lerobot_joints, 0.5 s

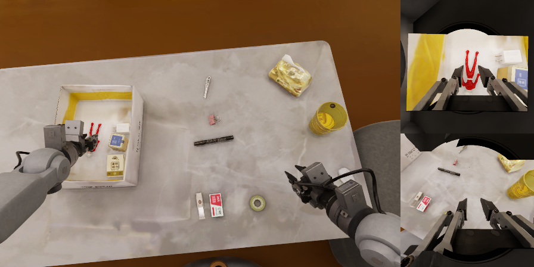R joints -7 11 -66 122 80 -16 26, 422 -230 154, 60 25 -76, 40 -92 2, 33. L joints -23 -46 108 -68 -116 6 -7, 621 378 31, 53 -6 -85, -12 -99 0, 37. Camera 317 37 955, 29 -3 -96, -10 -100 0
{"right_j1.pos": -6.9, "right_j2.pos": 11.3, "right_j3.pos": -65.7, "right_j4.pos": 122.4, "right_j5.pos": 79.6, "right_j6.pos": -15.6, "right_j7.pos": 26.1, "right_grip.pos": 34, "left_j1.pos": -22.6, "left_j2.pos": -46.2, "left_j3.pos": 107.9, "left_j4.pos": -67.9, "left_j5.pos": -115.8, "left_j6.pos": 6.3, "left_j7.pos": -7.2, "left_grip.pos": 38}

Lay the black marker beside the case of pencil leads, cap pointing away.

{"right_j1.pos": 0.7, "right_j2.pos": 27.1, "right_j3.pos": -64.9, "right_j4.pos": 114.3, "right_j5.pos": 77.4, "right_j6.pos": -38.0, "right_j7.pos": 25.1, "right_grip.pos": 28, "left_j1.pos": -31.2, "left_j2.pos": -40.6, "left_j3.pos": 106.9, "left_j4.pos": -76.6, "left_j5.pos": -113.8, "left_j6.pos": 12.4, "left_j7.pos": -10.5, "left_grip.pos": 39}
